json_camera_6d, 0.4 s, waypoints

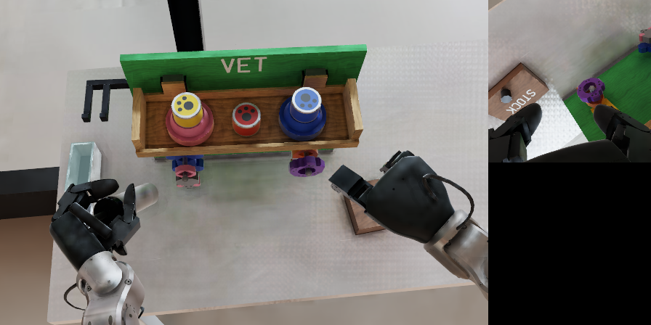R 150 44 665, -29 0 96, -83 -49 -25, 54, tips -14 50 130, -16 114 128, -47 42 59. L -168 32 676, 45 -74 49, -89 -32 32, 17, tips 7 65 125, 3 83 123, 45 42 55. Camera 776, 0 -44 -90
{"right": {"position": [0.150, 0.044, 0.665], "rotation": [-0.471, 0.871, -0.138, -0.834, -0.491, -0.252], "gripper": 0.054, "thumb": [-0.014, 0.050, 0.130], "index": [-0.016, 0.114, 0.128], "middle": [-0.047, 0.042, 0.059]}, "left": {"position": [-0.168, 0.032, 0.676], "rotation": [0.082, 0.585, 0.807, -0.891, -0.321, 0.323], "gripper": 0.017, "thumb": [0.007, 0.065, 0.125], "index": [0.003, 0.083, 0.123], "middle": [0.045, 0.042, 0.055]}}

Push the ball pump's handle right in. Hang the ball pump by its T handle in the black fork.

{"right": {"position": [0.101, 0.064, 0.682], "rotation": [-0.612, 0.638, -0.467, -0.637, -0.748, -0.188], "gripper": 0.060, "thumb": [-0.014, 0.050, 0.130], "index": [-0.016, 0.113, 0.128], "middle": [-0.047, 0.042, 0.059]}, "left": {"position": [-0.099, 0.053, 0.670], "rotation": [0.153, 0.693, 0.705, -0.742, -0.390, 0.545], "gripper": 0.000, "thumb": [0.007, 0.064, 0.125], "index": [0.003, 0.083, 0.123], "middle": [0.045, 0.042, 0.055]}}
